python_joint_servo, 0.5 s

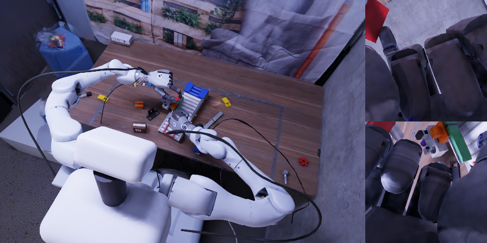R joints -37 -69 -42 -143 -91 24 15, 431 -13 172, 79 3 -61, -13 -97 -22, 47, tips -54 -136 241, -50 -193 241, -19 -135 144, 4 -133 146, 21 -137 140. L joints -12 51 84 -72 53 -51 52, 513 37 231, 24 -58 -78, 34 -70 63, 21, tips -79 151 215, -79 182 216, -35 142 113, -14 142 110, 7 145 107. Camera -170 -242 1221, 48 18 -86, 34 -94 0
right.servo_j([-0.646, -1.210, -0.734, -2.496, -1.586, 0.421, 0.261])
right.gripper.move(0.047)
right.move_thumb(-0.054, -0.136, 0.241)
right.move_index(-0.050, -0.193, 0.241)
right.move_middle(-0.019, -0.135, 0.144)
right.move_ring(0.004, -0.133, 0.146)
right.move_little(0.021, -0.137, 0.140)
left.servo_j([-0.204, 0.887, 1.471, -1.255, 0.919, -0.895, 0.905])
left.gripper.move(0.021)
left.move_thumb(-0.079, 0.151, 0.215)
left.move_index(-0.079, 0.182, 0.216)
left.move_middle(-0.035, 0.142, 0.113)
left.move_ring(-0.014, 0.142, 0.110)
left.move_little(0.007, 0.145, 0.107)

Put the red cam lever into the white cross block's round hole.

right.servo_j([-0.520, -1.201, -0.647, -2.228, -1.173, 0.601, 0.020])
right.gripper.move(0.039)
right.move_thumb(-0.053, -0.139, 0.240)
right.move_index(-0.049, -0.191, 0.241)
left.gripper.move(0.000)
left.move_middle(-0.035, 0.142, 0.114)
